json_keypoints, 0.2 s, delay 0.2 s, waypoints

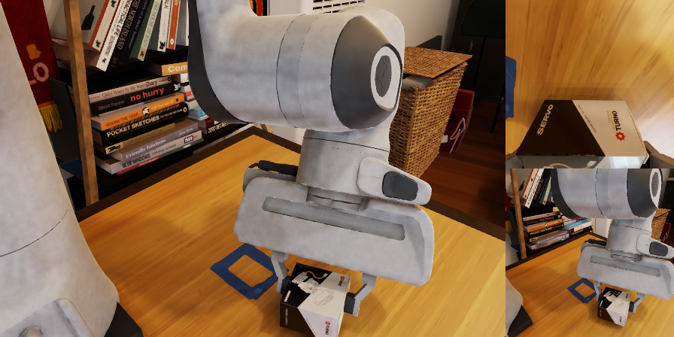R 209 -193 37, -49 -22 -84, 40 -92 0, 57. Camera -33 -352 374, 58 61 -54, 71 -71 -3
{"arm": {"points": [268.2, -167.0, 138.3, 193.8, -157.5, 37.0, 224.5, -228.4, 37.2]}}

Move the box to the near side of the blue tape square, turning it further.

{"arm": {"points": [231.0, -155.2, 157.7, 164.2, -123.4, 56.4, 169.8, -196.1, 56.2]}}
